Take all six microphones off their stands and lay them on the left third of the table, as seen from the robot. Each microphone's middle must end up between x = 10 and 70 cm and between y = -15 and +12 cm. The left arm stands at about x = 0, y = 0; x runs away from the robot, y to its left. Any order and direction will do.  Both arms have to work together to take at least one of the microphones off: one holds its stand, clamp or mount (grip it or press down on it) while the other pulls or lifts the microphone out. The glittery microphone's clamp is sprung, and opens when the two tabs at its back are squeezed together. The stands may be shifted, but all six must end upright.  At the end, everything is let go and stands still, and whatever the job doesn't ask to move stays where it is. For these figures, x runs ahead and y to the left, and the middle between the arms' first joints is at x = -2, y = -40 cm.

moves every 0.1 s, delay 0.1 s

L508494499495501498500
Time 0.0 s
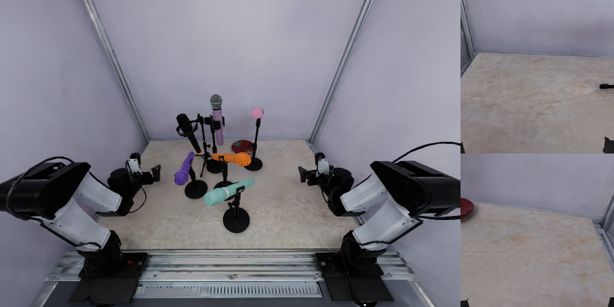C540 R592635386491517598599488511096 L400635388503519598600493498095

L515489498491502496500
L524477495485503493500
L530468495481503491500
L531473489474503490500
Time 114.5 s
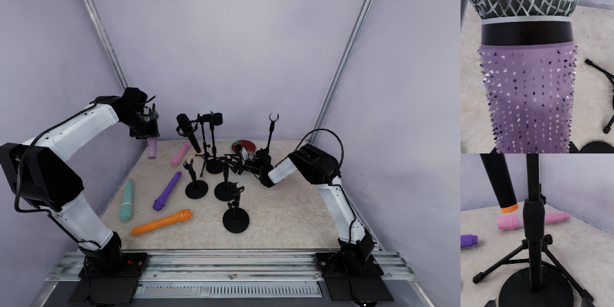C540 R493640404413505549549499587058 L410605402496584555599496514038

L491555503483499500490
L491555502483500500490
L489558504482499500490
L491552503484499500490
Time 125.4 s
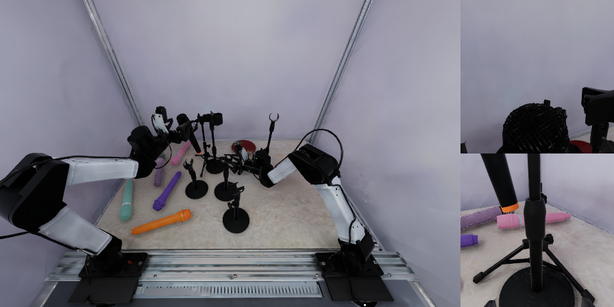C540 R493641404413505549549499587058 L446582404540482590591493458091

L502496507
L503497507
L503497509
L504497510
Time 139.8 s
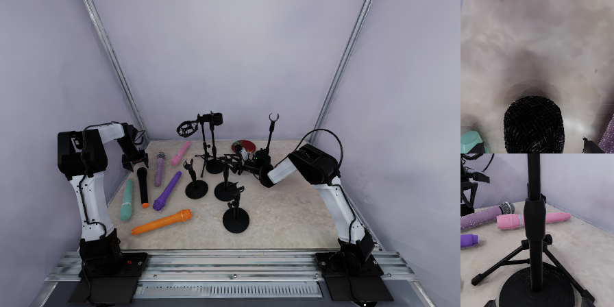C540 R493641404413505549549499587058 L377649400498600505592500539066

L500429481
L501452481
L502472486
L501487491
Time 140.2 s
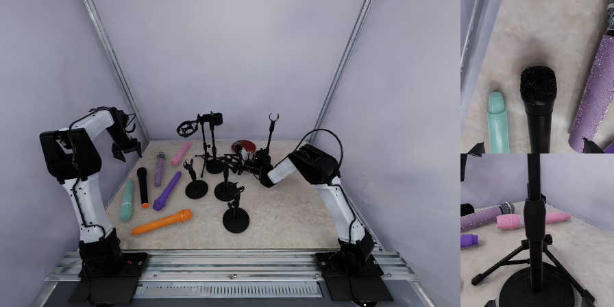C540 R493641404413505549549499587058 L377633396497600507591499540066

L501492496
L500492500
L500492501
L499492502
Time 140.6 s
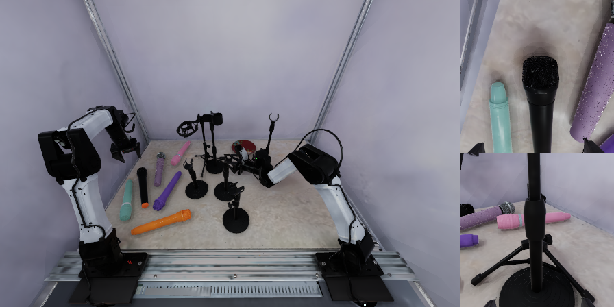C540 R493641404413505549549499587058 L377633395498600505592500540066

L499492502
L499492502
L500494502
L500496502
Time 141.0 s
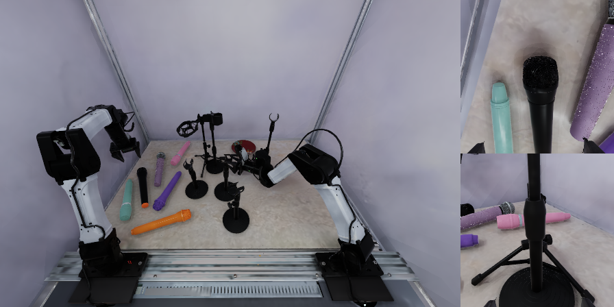C540 R493641404413505549549499587058 L377631395497600507592500539066

hold
hold
L500503500
L500503500
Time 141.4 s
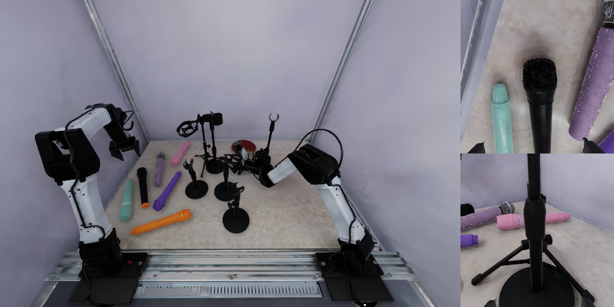C540 R493641404413505549549499587058 L377630396497600508592499539066

L500503500
L500502499
L500502499
L500502500
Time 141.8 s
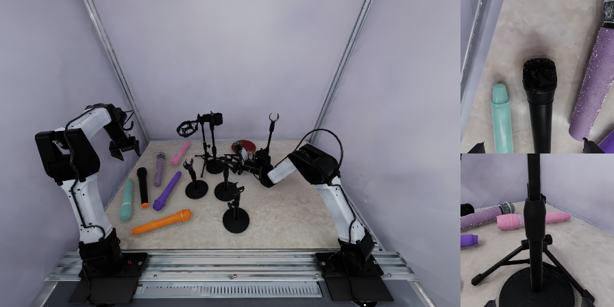C540 R493641404413505549549499587058 L377630396497600508592499539066

L500502499
L500502500
L500502500
L500502500
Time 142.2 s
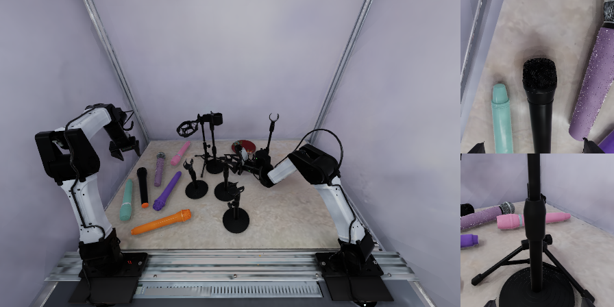C540 R493641404413505549549499587058 L377630396497600508592499539066

L500502499
L500502500
L500502500
L500502500
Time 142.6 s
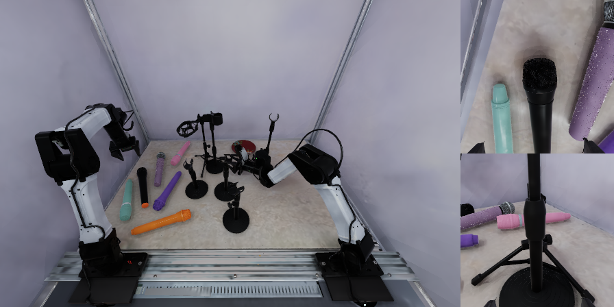C540 R493641404413505549549499587058 L377630396497600508592499539066

L500502500
hold
L500502500
L500502500
done
